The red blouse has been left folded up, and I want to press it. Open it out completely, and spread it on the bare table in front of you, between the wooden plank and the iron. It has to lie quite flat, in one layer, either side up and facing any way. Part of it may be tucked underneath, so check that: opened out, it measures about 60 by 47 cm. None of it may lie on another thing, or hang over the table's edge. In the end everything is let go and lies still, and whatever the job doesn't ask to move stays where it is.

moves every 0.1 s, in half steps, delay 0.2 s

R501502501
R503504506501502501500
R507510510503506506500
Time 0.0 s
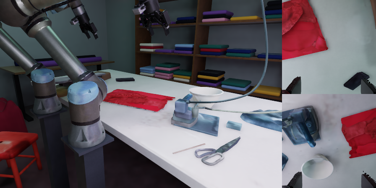C517 R522499478537587533432502573087 L419503587531588535428499569088

R510516516504510510500
R512522522505512514500
R516524529505514514500
R518530536505516517500
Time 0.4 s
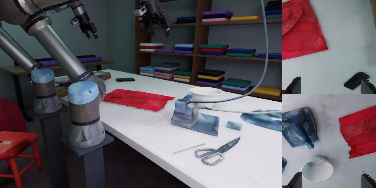C517 R523501480535588533435498576087 L419503587531588535428499569088

R519536543507518519500
R519542549507522521500
R516546554505524523500
R514554561504526524500
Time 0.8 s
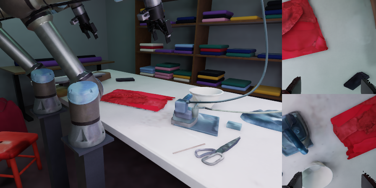C517 R526507487528590533445488582087 L419503587531588535428499569088

R511558567502526523500
R507566574501528524500
R501570579498530524500
R497576583498532524500
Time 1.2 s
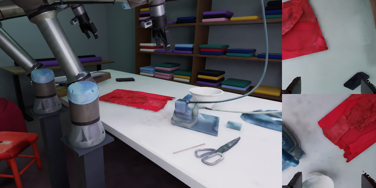C517 R528517498520593531462479590087 L419503587531588535428499569088

R491580586497532523500
R482584589494532522500
R474588589492532521500
R468590588490534518500
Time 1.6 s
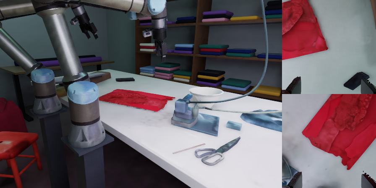C517 R527532514511596526484476596087 L419503587531588535428499569088

R461592587490534515500
R454594585488532514500
R450590581490532512500
R446590574488530511500
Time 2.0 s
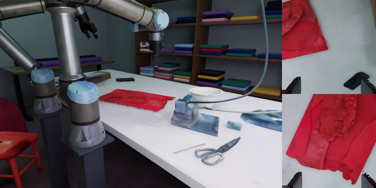C517 R521549530504598518508482598087 L419503587531588535428499569088

R443588568488530508500
R442584561489526505500
R442580555489526503500
R444574548489522503500
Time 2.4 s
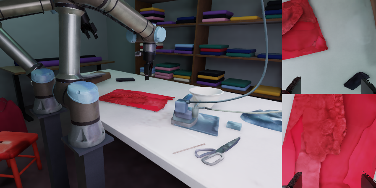C517 R510565543500599510527490596087 L419503587531588535428499569088

R447568543490520501500
R452558537493518501500
R458550529494516500500
R467540523494512500500
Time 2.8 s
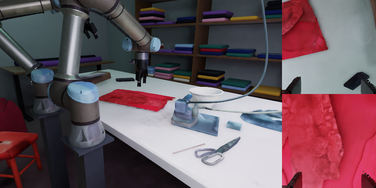C517 R500579551500600503541497591087 L419503587531588535428499569088

R476530515496508498500
R486518511
R494508506
R499504501
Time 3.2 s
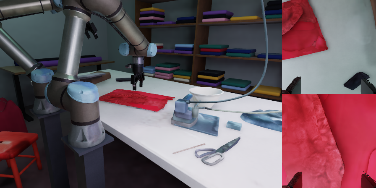C517 R494586555500600500547500588087 L419503587531588535428499569088

hold
hold
hold
R500508500500502500460
R499516499500502500460
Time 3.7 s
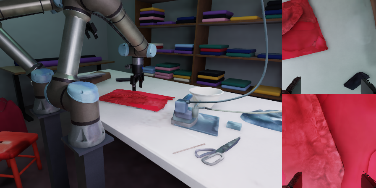C517 R494586556500600500548500588087 L419503587531588535428499569088

R499520499499500501460
R499518499499500501474
R500516500500500500490
R500514500
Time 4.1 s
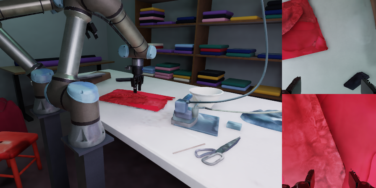C517 R494589555500600500548500587054 L419503587531588535428499569088

R499514499
R499512499
R499510499
R499510499
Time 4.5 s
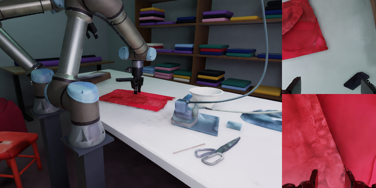C517 R494591555500600500548500587044 L419503587531588535428499569088

R500510500
R500510500
R499508499
R499506499
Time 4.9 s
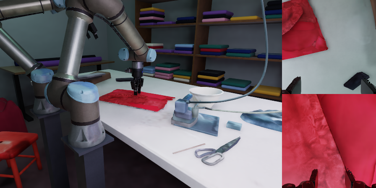C517 R494593555500600500548500587044 L419503587531588535428499569088

R499506499
R500506500
R499506499
R499506499
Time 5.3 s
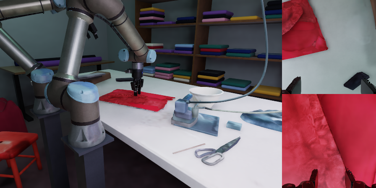C517 R494594555500600500548500587044 L419503587531588535428499569088

R499506499
R500508500
R500508500
R499506499
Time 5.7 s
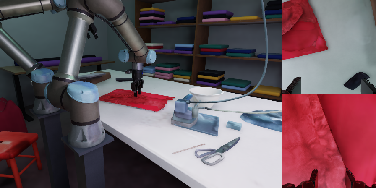C517 R494595555500600500548500587044 L419503587531588535428499569088

R499506499
R499504499
R500502500500500500460
R499502499500500500460
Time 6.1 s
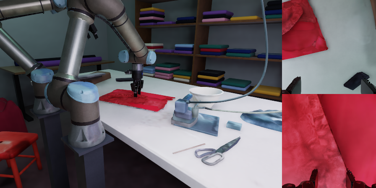C517 R494596555500600500548500587044 L419503587531588535428499569088

R500500500500500500460
R500500500500500500474
R500500500500500500487
R500500500500500500488
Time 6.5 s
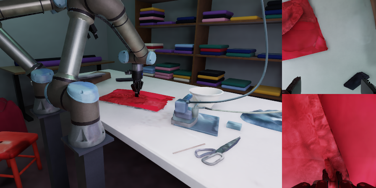C517 R494596555500600500548500587012 L419503587531588535428499569088

R500500500500500500489
R500500500500500500490
hold
hold
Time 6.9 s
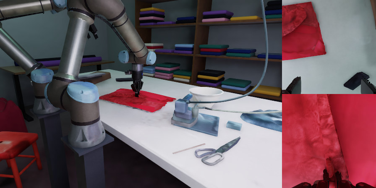C517 R493596555500600500548500587011 L419503587531588535428499569088

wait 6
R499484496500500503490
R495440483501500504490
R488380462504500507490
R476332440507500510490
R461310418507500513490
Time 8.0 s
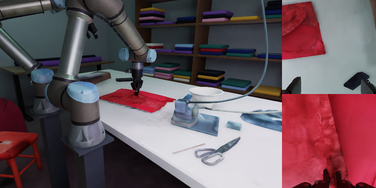C517 R493594554499600500548501587011 L419503587531588535428499569088

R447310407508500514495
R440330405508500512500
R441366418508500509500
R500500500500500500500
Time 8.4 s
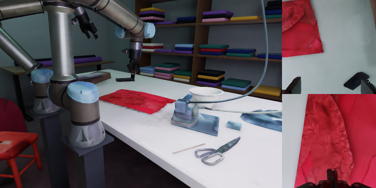C517 R485558538490599504548501587001 L419503587531588535428499569088

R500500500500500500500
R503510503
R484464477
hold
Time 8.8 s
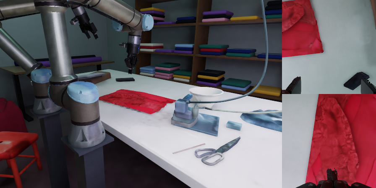C517 R482550534488599505548501587001 L419503587531588535428499569088

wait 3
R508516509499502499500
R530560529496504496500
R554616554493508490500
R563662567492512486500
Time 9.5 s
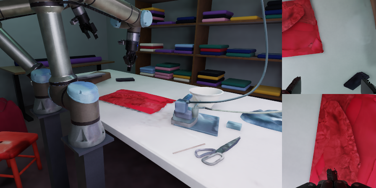C517 R482550533489599506549501587001 L419503587531588535428499569088

R558676564492512486500
R543662548493512487500
R526612527495508491500
R510554510499504496500
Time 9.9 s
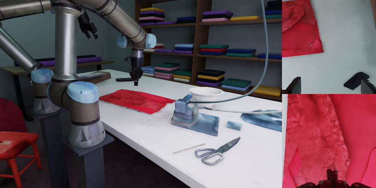C517 R493578544497600502555500584001 L419503587531588535428499569088

R501512501
hold
hold
hold
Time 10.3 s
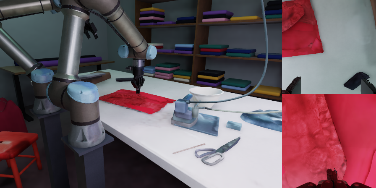C517 R495588547500600500557500582001 L419503587531588535428499569088

R500506500500500500540
R500514500500500500540
R500520500500500500540
R499520499499500501540
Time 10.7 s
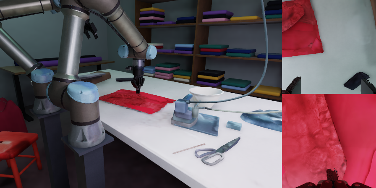C517 R495588547500600500557500582001 L419503587531588535428499569088

R499518499499500501530
R500516500500500500517
R500514500
R500514500
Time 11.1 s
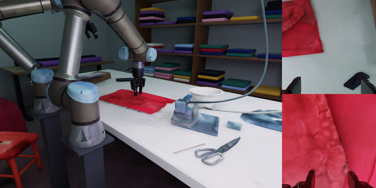C517 R495592547500600500557500582055 L419503587531588535428499569088

R500512500
R500512500
R499510499
R499510499
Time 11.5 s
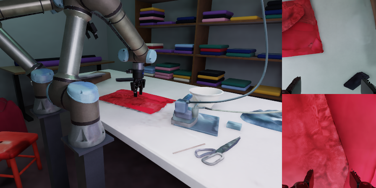C517 R495593547500600501557499582057 L419503587531588535428499569088

R499508499
R500510500
R500508500
R500508500
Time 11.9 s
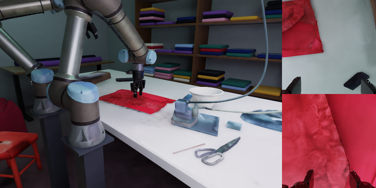C517 R495595547500600501557499582057 L419503587531588535428499569088

R499508499
R499508499
R500508500
R500508500
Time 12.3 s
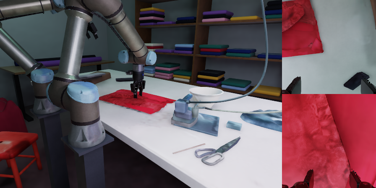C517 R495596547500600501557499582057 L419503587531588535428499569088

R500508500
R499508499
R499508499
R500506500497500500460
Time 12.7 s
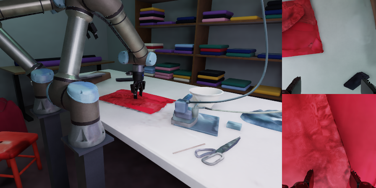C517 R495597547500600501557499582057 L419503587531588535428499569088

R500504500499500501460
R499502501500500500460
R499502501500500500461
R500500500500500500476
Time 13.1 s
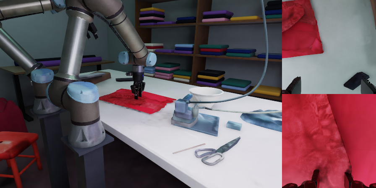C517 R495597547500600500557500582040 L419503587531588535428499569088

R500500500500500500484
R500502500500500500490
R500500500500500500491
R500500500500500500491
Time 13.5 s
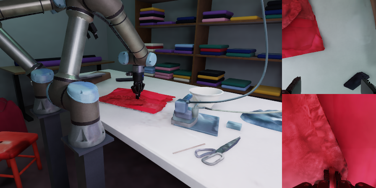C517 R495598547500600500557500582009 L419503587531588535428499569088

hold
hold
hold
hold
hold
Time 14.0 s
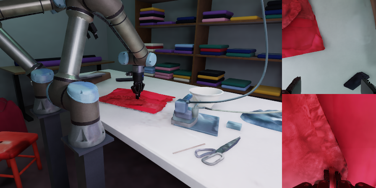C517 R495598547500600500557500582009 L419503587531588535428499569088

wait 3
R499488499
R497476497
R497466497
R499464499
R500466497501498501491
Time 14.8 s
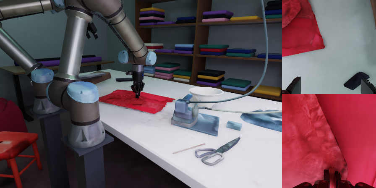C517 R494595546500600500557500582009 L419503587531588535428499569088

R499464496
R500464497
R499470499
R497472497
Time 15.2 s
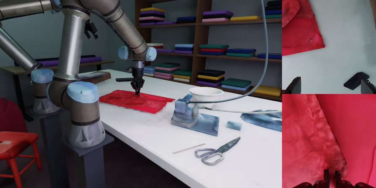C517 R494589546499600500556500583009 L419503587531588535428499569088

R494472494
R495466491
R495466491
R495466491501498501491
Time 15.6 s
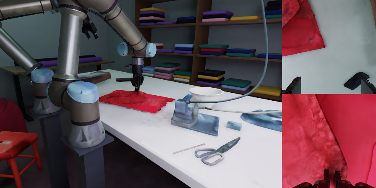C517 R493585545499600500556500583009 L419503587531588535428499569088

R495466491
R495466491
R497472494
R496474493
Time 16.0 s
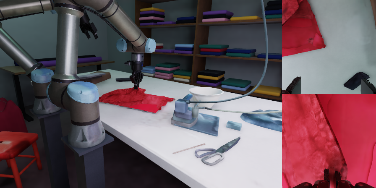C517 R492579543498600501555500583009 L419503587531588535428499569088

R495474489
R492468486
R492470486501498501491
R490470484
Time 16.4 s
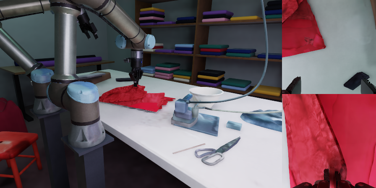C517 R491574541498600501555500583009 L419503587531588535428499569088

R492470486
R490470484
R492478488
R492476488
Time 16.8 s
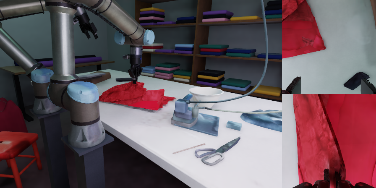C517 R490569539498600501555500584009 L419503587531588535428499569088

R490476487
R489472483501498501491
R490472484
R491474481
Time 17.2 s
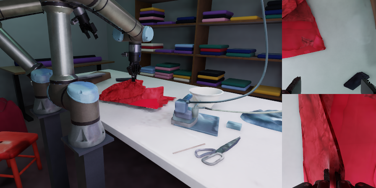C517 R488565536498600501554500584009 L419503587531588535428499569088

R489474483
R489472483
R490478487
R492478486
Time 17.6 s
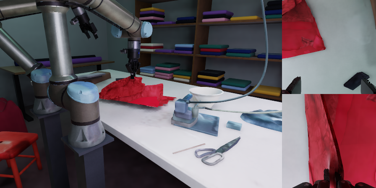C517 R487560533497600502554500584009 L419503587531588535428499569088

R490476484500498500491
R491472481
R489472483
R491472481
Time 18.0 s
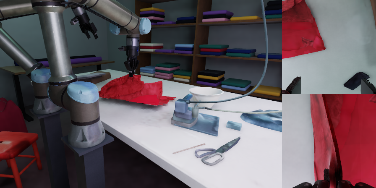C517 R485556531497600502554500584009 L419503587531588535428499569088

R489472483501500501491
R491472481
R492478486
R492478486
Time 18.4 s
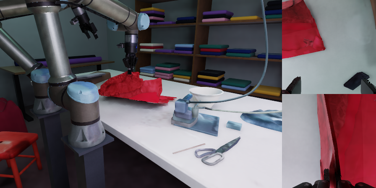C517 R483551527497600502553500585009 L419503587531588535428499569088

R490476484501498501491
R489472483
R489472483
R489472483
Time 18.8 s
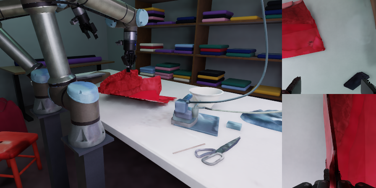C517 R481547524496600502552500585009 L419503587531588535428499569088

R489472483
R489472483
R492478486
R495486491
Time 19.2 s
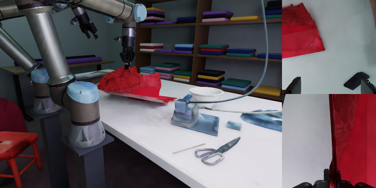C517 R479543521495600502552500585009 L419503587531588535428499569088

R499494499
hold
hold
hold
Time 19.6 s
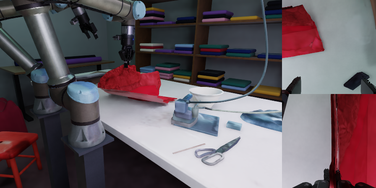C517 R478541519496600503552500585009 L419503587531588535428499569088

hold
R499488490
R498460466500498500491
R495424431
R484394402
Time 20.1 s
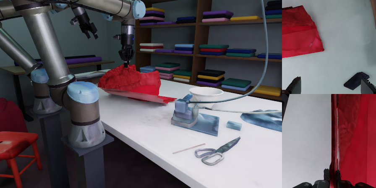C517 R478539518495600502552500585009 L419503587531588535428499569088

R469382380
R451386376
R439402381500498500491
R440426405
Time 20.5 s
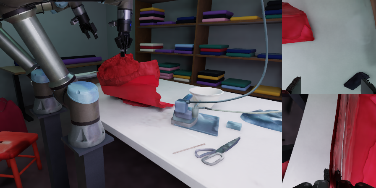C517 R474521500495600502551500586009 L419503587531588535428499569088

R458454438
R481480471
R496494493
hold
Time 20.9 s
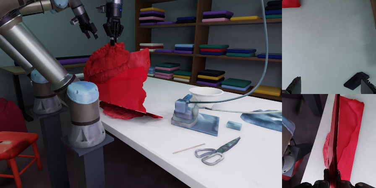C517 R465509485495600502551500586009 L419503587531588535428499569088

hold
hold
hold
hold
